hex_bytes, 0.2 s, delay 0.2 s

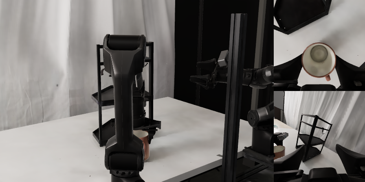R 228 246 1293, -93 -5 37, 36 -35 86, 99. L 0 444 1113, 5 92 39, 99 1 -13, 83. Camera 520, 0 24 97, 100 0 0

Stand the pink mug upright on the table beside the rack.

8008008008008008000007FE80080480480C805582
